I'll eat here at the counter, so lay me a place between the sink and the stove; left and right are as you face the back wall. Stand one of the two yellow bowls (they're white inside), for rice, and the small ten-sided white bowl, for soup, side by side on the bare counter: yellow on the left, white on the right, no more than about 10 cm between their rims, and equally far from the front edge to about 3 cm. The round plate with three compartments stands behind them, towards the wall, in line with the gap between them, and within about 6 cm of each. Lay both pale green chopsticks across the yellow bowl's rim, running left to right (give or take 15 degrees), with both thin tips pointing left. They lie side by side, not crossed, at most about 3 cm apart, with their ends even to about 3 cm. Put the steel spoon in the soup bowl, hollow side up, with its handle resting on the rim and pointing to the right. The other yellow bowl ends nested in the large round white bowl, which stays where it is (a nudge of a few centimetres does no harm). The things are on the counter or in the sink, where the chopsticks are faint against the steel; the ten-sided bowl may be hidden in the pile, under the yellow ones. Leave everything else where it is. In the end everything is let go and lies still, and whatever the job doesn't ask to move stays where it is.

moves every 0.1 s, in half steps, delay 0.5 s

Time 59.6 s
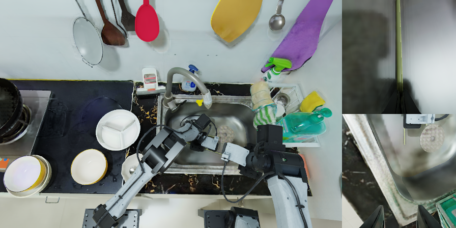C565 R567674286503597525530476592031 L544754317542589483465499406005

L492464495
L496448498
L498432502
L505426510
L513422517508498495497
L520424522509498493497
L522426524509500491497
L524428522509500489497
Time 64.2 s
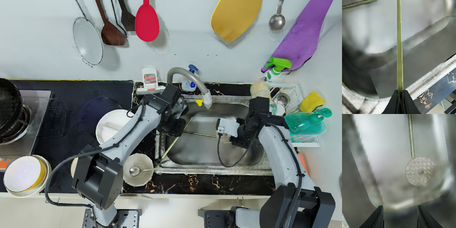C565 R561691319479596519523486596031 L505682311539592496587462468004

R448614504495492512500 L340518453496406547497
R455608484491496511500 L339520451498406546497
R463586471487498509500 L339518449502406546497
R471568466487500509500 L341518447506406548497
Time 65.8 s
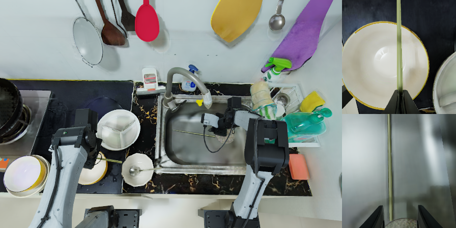C565 R549729337459590517516488598031 L418680287464593504513501599004

L480508482495496512497
L480508482495496510497
L485504485495496508497
L489502491497498506497
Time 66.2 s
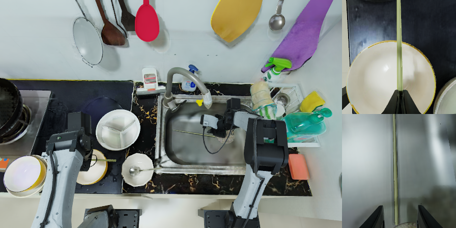C565 R548730336458589516516489598031 L415680286460592504506499600004

L494500495
hold
hold
hold
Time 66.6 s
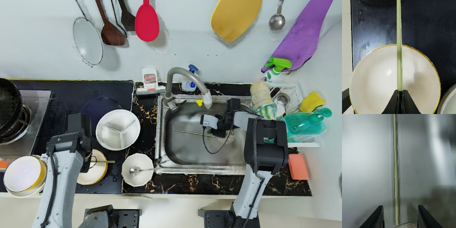C565 R548730336458589516516490598031 L413680284457590501504500600004

hold
R498510502502500500495 L504510504
R496522500500500500495 L506520505
R490548501500500500492 L509538507
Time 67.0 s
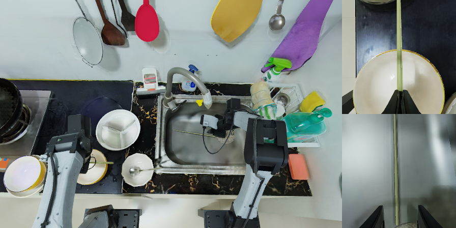C565 R548730336458589516516490598031 L412680283455589500504501600004

R486570501498500500495 L513550511
R482586497 L513552507
R480590498 L512550505494502499497
R484576501 L508540501
R488562503 L508532501
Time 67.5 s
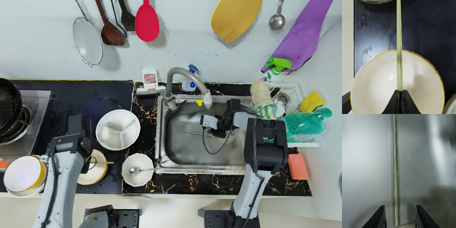C565 R548732337458589518516488598026 L412683284455589502503500600004

R493540513 L506520501
R496526518 L506514501
R498512522506502498500 L506510501
R499512516 L506510501
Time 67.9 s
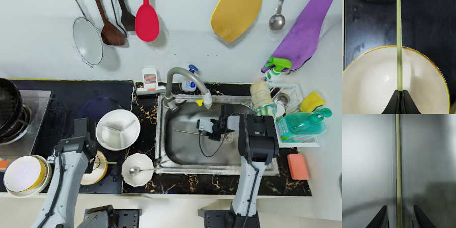C565 R545747336458589515515490598024 L412690285455589502503499600004

R501508512 L506510501
R503504516 L506510503
R503504516504500498494 L506508501496502498514
R503504516504500498494 L504504502498500500511
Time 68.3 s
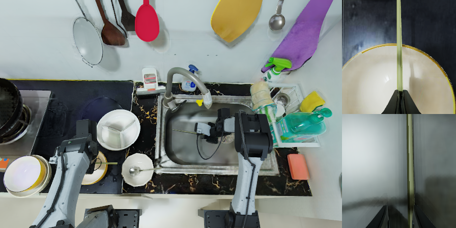C565 R544752336457589515515491598024 L413691285455589502502500600004

R503504510502500498494 L502502502500500500507
R502504504
R502504504500500498484
R502504502500500498485
